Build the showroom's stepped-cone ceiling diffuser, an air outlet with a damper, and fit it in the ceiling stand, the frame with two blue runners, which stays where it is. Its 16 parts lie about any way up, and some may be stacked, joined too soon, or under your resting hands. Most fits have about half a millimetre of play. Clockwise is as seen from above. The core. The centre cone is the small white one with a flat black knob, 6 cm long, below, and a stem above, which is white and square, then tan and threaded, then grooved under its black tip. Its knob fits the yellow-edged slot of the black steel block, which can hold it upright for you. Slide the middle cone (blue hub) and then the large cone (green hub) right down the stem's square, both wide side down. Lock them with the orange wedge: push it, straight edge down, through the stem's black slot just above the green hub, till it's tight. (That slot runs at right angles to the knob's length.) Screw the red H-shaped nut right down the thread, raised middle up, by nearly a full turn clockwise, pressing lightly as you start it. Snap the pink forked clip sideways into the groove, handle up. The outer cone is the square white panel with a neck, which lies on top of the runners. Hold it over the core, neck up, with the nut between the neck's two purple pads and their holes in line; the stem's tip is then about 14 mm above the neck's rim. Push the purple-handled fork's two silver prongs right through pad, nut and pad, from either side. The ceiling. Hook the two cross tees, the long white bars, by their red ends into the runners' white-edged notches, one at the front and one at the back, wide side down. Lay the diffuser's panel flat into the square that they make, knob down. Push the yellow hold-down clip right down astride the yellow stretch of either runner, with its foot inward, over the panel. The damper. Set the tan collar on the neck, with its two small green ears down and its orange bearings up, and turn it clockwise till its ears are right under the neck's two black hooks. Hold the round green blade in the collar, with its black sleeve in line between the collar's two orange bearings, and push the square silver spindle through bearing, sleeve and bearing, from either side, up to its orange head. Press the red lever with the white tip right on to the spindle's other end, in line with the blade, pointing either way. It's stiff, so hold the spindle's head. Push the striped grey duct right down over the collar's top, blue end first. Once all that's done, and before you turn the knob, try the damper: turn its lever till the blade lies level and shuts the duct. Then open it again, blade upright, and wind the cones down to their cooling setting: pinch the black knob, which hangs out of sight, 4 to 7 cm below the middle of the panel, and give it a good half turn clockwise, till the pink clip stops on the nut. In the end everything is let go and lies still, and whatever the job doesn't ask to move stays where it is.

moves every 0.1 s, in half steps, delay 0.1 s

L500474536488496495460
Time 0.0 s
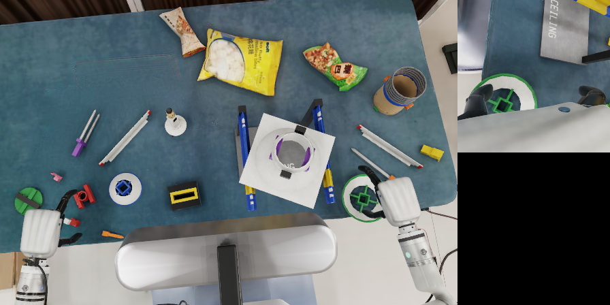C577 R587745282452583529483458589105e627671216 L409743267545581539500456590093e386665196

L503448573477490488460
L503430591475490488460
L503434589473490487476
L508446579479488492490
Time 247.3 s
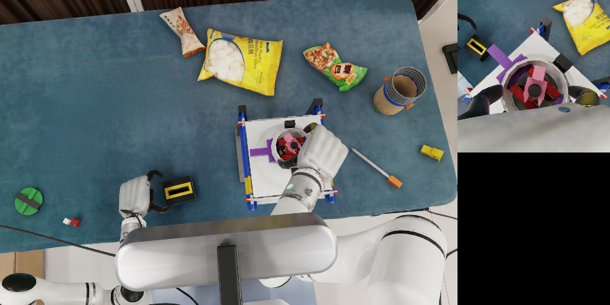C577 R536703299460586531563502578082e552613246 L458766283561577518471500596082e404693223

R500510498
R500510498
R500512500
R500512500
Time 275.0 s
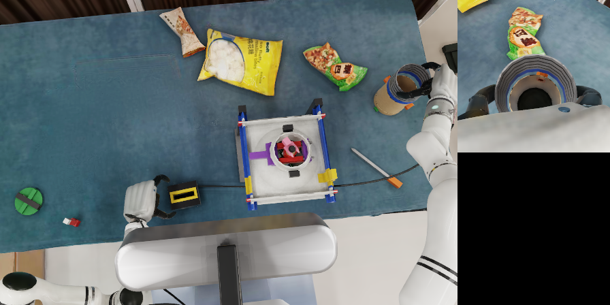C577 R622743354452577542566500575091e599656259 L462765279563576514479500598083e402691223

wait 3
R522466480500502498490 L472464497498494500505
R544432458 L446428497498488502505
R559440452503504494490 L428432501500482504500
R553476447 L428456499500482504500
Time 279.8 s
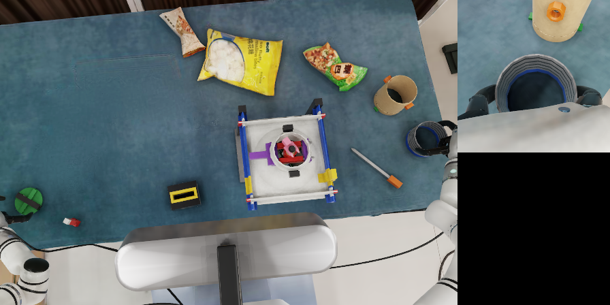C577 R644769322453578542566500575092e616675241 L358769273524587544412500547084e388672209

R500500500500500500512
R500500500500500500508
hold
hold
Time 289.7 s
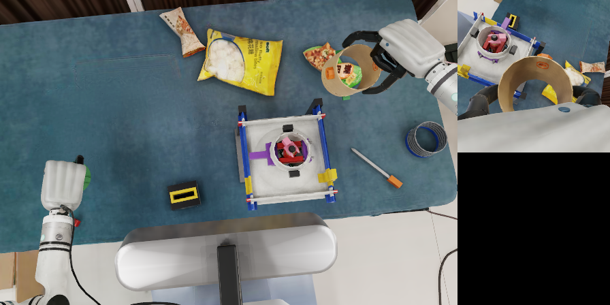C577 R562672329439579491456476586087e605621233 L411730286484596524520479596073e391649217

R458482458494480495490 L532502497505516511490
R447476451496476496490 L541504496505518511490
R467486469498486496490 L524502496503512508490
R465488466496486496490 L526502499505512509490
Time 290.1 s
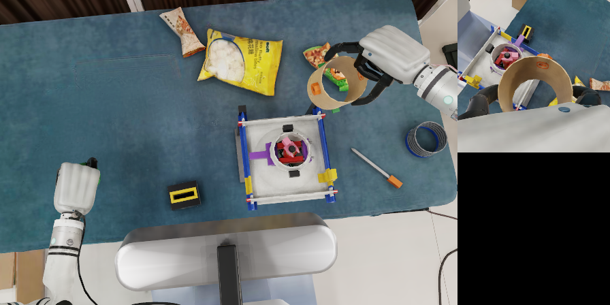C577 R553669321443580481445480581087e603618232 L417730286479593529532478592073e390653218

R456486455494480495490 L532502499507516511490
R447482449496474496490 L542504498505520511490
R469488467498484498490 L526502497503512508490
R473510467492484495490 L530502499505514509490
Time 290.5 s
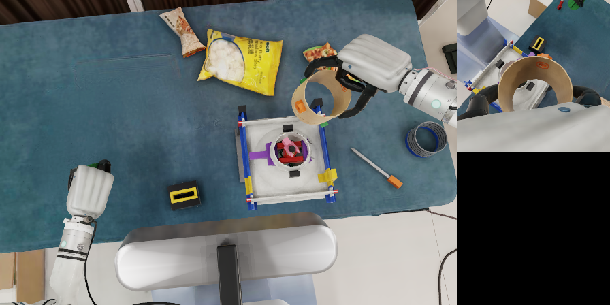C577 R545666313448580471434483573087e601617232 L423730286475590536543478587072e391656219

R468528455487480493490 L540502498507520513490
R465530450487478493490 L542502498507520513490
R476542459486482495490 L540502498505518513490
R481556464484482494490 L540502498505518513490
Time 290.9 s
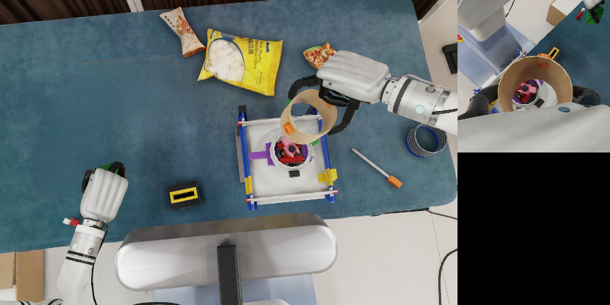C577 R539672305456579457424493565087e600618235 L430730286471585543556479580072e392659221

R485566464483482492490 L542502498507520513490
R490538477490490495490 L526504497503514506490
R497536488496496498490 L536504498505518511490
R499548494498498500490 L550502499508526519490
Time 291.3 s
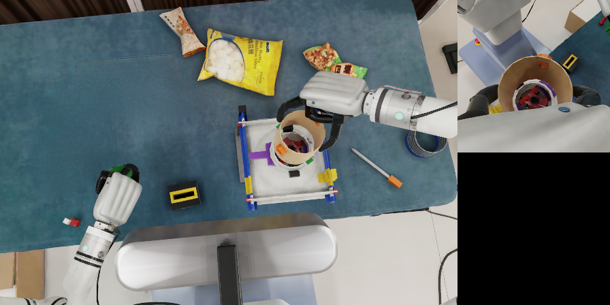C577 R537684300463577449419500559087e600621239 L438730286469579552570482569072e393662224

R499536494 L567506497508530521490
R498510498 L563510496510530521490
L565518494510532519490
L565524492510532521490
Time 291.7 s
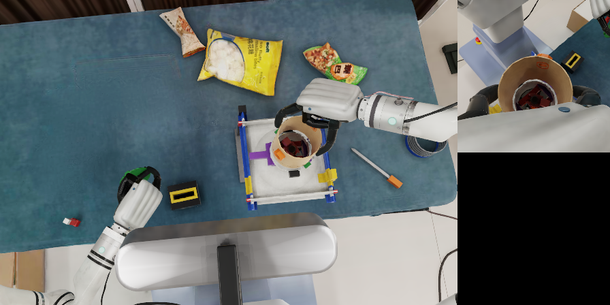C577 R537687300463576447419501559087e600622240 L449731286469571564584489553072e396665228

L565536490510530519490
L563544490512528517490
L543534490507518511490
L535542489505514507490
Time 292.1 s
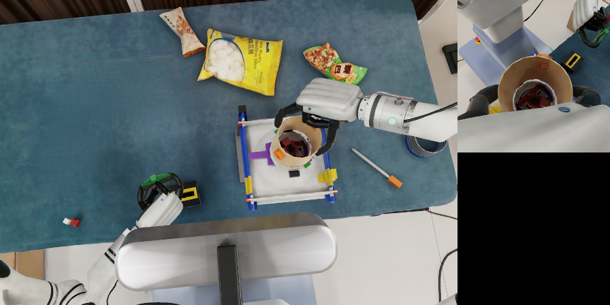C577 R537686300463576447419501559087e600622240 L460738284473562574593496537072e400672232

L535554489509516507490
L540562486509516507490
L527542489506510505490
L519536490504506502490
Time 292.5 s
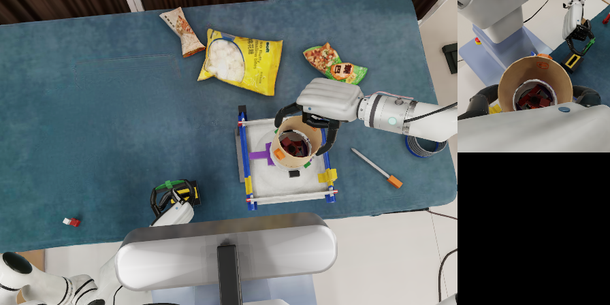C577 R537686300462576447419501559087e600622240 L466748283477555581596500527072e404682233

L515536491504506502490
L515536489502506502490
L513528491502504500490
L511522493502502500490e505526486
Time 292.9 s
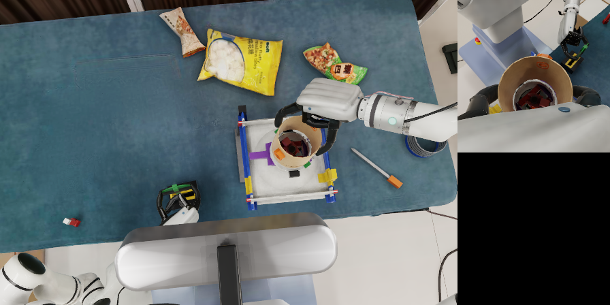C577 R537686300462576447419501559087e600622240 L468754282479552583597501524072e406687232

L509518493502502500490
L507516495
L507516495500502498490
L507516493500502498490
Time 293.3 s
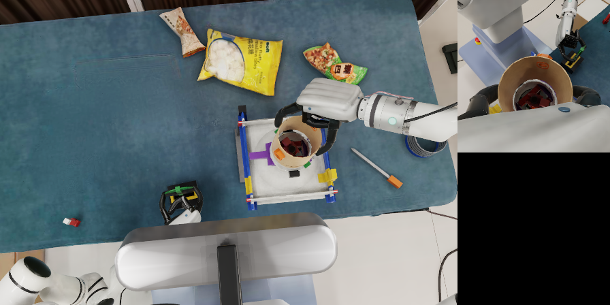C577 R537686300462576447419501559087e600622240 L469757282480551584597501523072e408691231

L507514493502502500490
L507510495
L504506496
L502502496
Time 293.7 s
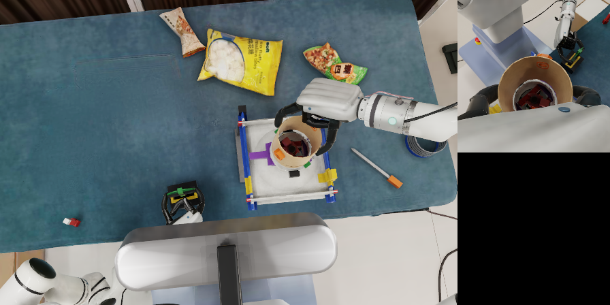C577 R537686300462576447419501559087e600622240 L470759282480550584598501522072e409693230

L500502496
hold
hold
L502500496
L502500496
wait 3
R500504498 L500506498
R500508498 L500512498500502498490
R498512496 L500514500
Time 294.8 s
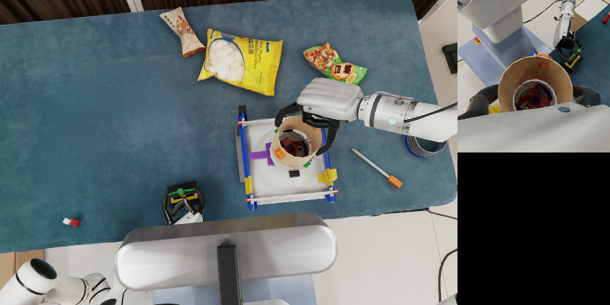C577 R537687300462576448419501559087e600622240 L470760281481550584598500522072e409694230

R498512496 L500514500
R498512498 L500514498
R500514500 L500514498
R500514498 L500512500
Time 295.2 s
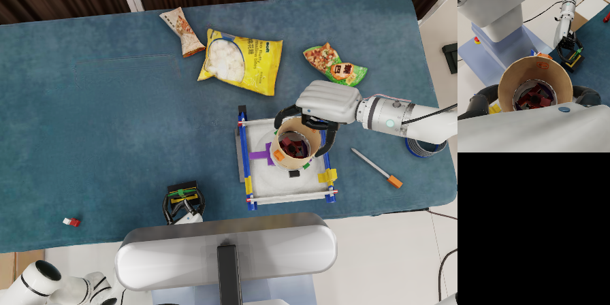C577 R537690299462576447419500559087e601623241 L470763281481550584598500521072e410696229

R500512498 L500512500
R500510500 L500510500
R500510500 L500510500
R500506498 L500506500
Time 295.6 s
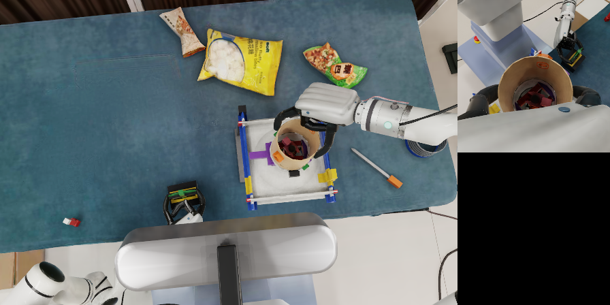C577 R537692299462576447419501559087e601623241 L470765281482550585598500521072e411697228

hold
hold
hold
R500502500500510500490 L500502500500500500514
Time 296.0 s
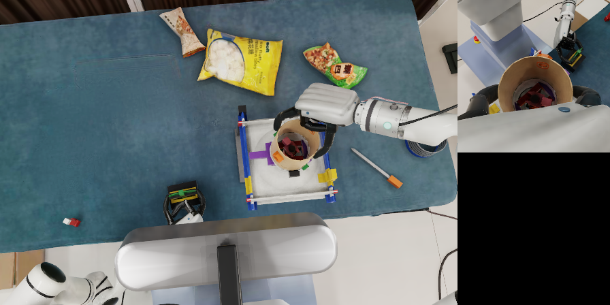C577 R537692299462576447419500559087e601623240 L470765281482550585598500521072e411698228

R500502500498524500490 L500500500500500500507
R500502500498530500490 L500500500498500500521
R500502500500530500490 L500500500498500500518
R500500500500528500490 L500500502500502502509
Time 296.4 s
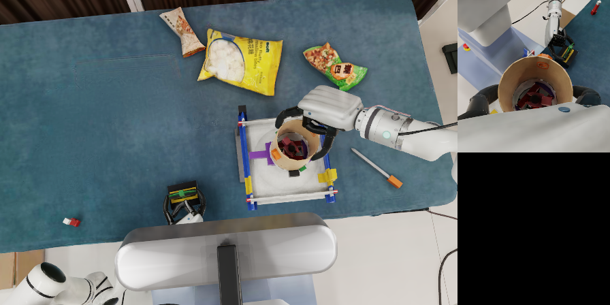C577 R537692299453576455431500573087e602619234 L470765281482551584598500521083e411698228

R500502500500530500490
R500502500500530500490
R502500500498530500490
R502500500498528500490
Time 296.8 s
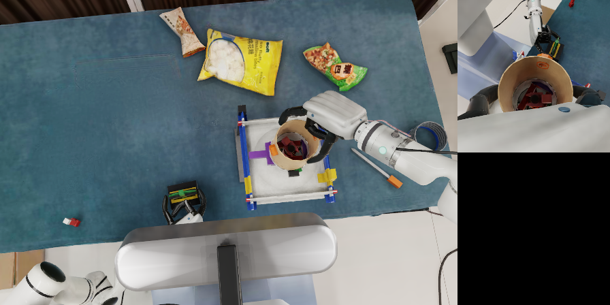C577 R537692299445576466447500585087e602615226 L470765281482551584598500521083e411698228

R500500500498526502490
R502500500498522502490
R500500500498520502490
R500500500498516502490
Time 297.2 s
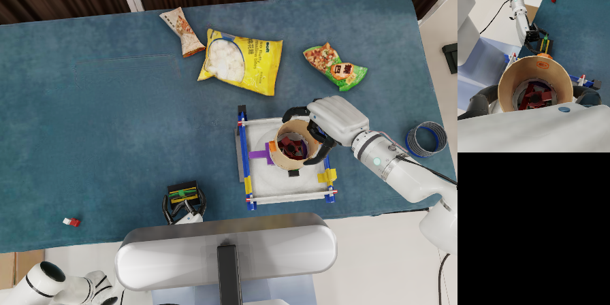C577 R537692299442578475460499592087e602613222 L470765281482550584598500521083e411697228

R500500500496516504490
R500500498498510504490
R500500500496506504490
hold
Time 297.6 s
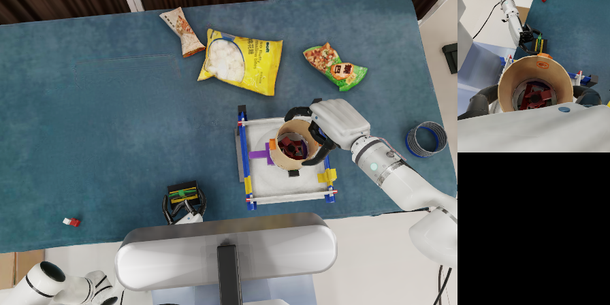C577 R537692299439576478466500594087e601612220 L470765281482550584598500521083e411697228

R500500500500500500490
hold
hold
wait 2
R500500500500500500514
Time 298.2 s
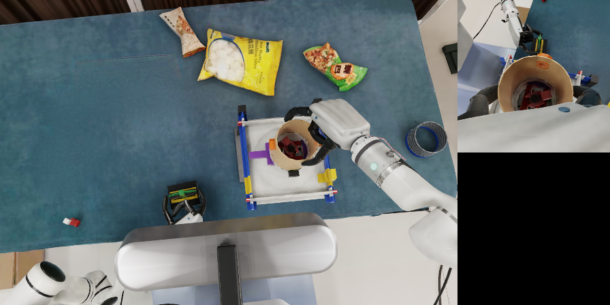C577 R537692299439576478466500594087e601612220 L470765281482550584598500521083e411697228

R500500500500500500505
hold
hold
hold
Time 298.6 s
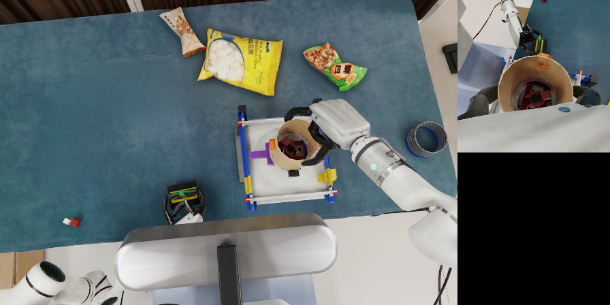C577 R537692299439576478466500594087e601612220 L470765281482550584598500521084e411697228

hold
R500500500500500500518
R500500500500500500518
R500500500500500500509
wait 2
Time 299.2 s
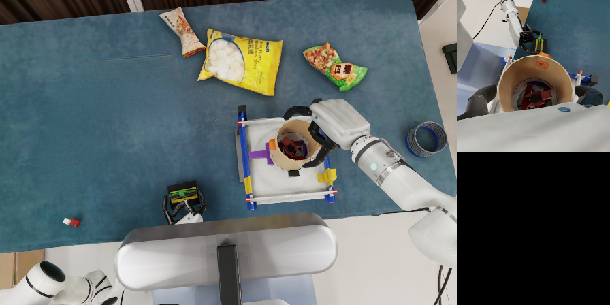C577 R537692299439576478466500594097e601612220 L470765281482550584598500521084e411697228

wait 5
R517478508 L504486476
R535454513 L511472453
R564482524503500488500 L501462466493494491500
R574514523499502488500 L489456491488488483500
R564528520497502490500 L483460506489488485500
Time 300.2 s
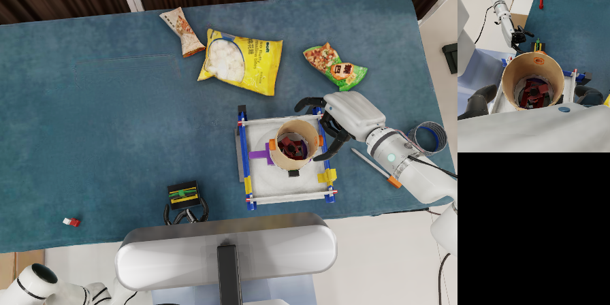C577 R546688303438576478469502595097e601612218 L471758275483555582597496523084e408694228

R549534517494504497500 L485470511489490487500
R551542517496506498500 L486474515487490485500
R557548518494510497500 L488474517488490483500
R535528513494508499500 L491482511493492489500
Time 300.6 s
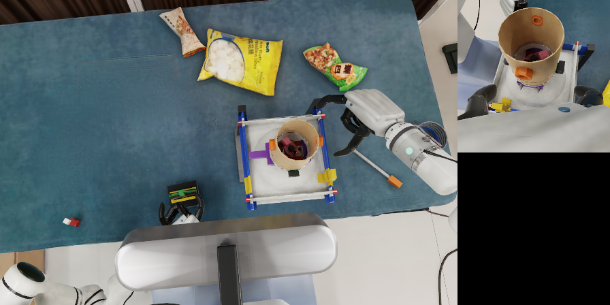C577 R556696306438576478474507596097e603614221 L469753276484565575594488531084e405689228

R535530509496508500500 L493490507493492489500
R543542508498510500500 L495496506489490485500
R554550507496514502500 L493496507490488483500
R532528505496510504500 L495496506493492489500
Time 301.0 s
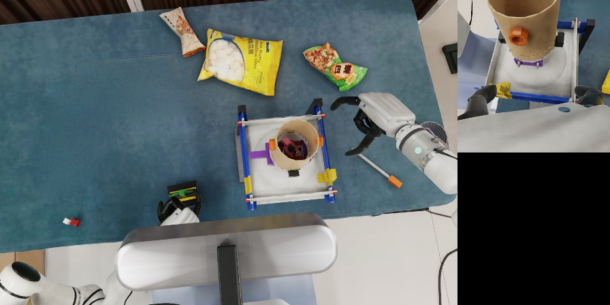C577 R565704308438576480480509598097e606617224 L469752278487571569591481537084e404688228

R532530499498512504460 L495496506493494489500
R543544496502514500460 L495498506489492485500
R549554493499520506460 L495498506488488483500
R526528497499514508475 L496498504491492489500
